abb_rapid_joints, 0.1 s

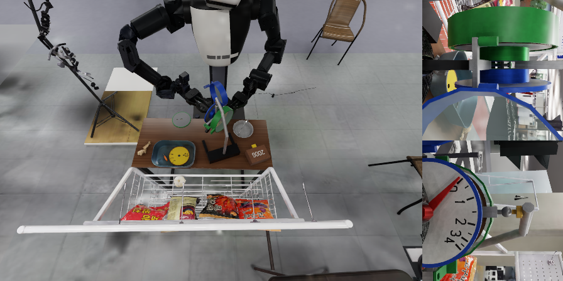R joints 100 -124 -39 -113 -43 -49 -40, 406 -65 239, 72 69 1, 69 -72 0, 17. L joints 20 28 -21 -122 15 5 -15, 388 22 168, 69 -71 -14, -72 -70 0, 11. Camera 955 -73 953, -46 1 -89, 3 100 0
T_ROB_R: MoveAbsJ [99.6,-124.0,-38.7,-113.0,-42.9,-49.3,-40.2], vmax, fine, tool0;
T_ROB_R: g_MoveTo 17.0;
T_ROB_L: MoveAbsJ [19.6,28.2,-20.8,-121.6,15.2,5.4,-15.5], vmax, fine, tool0;
T_ROB_L: g_MoveTo 11.3;

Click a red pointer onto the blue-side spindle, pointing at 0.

T_ROB_R: MoveAbsJ [99.4,-124.2,-38.7,-113.0,-43.4,-49.1,-40.0], vmax, fine, tool0;
T_ROB_R: g_MoveTo 37.7;
T_ROB_L: MoveAbsJ [19.6,28.2,-20.9,-121.7,15.3,5.4,-15.5], vmax, fine, tool0;
T_ROB_L: g_MoveTo 0.0;
